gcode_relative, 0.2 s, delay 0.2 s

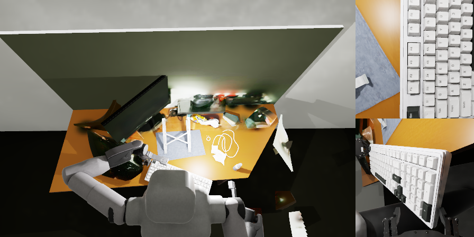R 68 -184 60, 37 72 -59, -10 -60 -80, 70. L 296 168 38, -3 -11 -99, -94 33 -1, 0. Camera -8 0 1258, 46 -1 -89, -1 -100 1

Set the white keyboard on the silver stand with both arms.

T1 G91 G1 X0.4 Y0.2 Z0.4
T2 G91 G1 X-0.3 Y-0.1 Z0.2 A0.0 B0.0 C0.3 S0.0
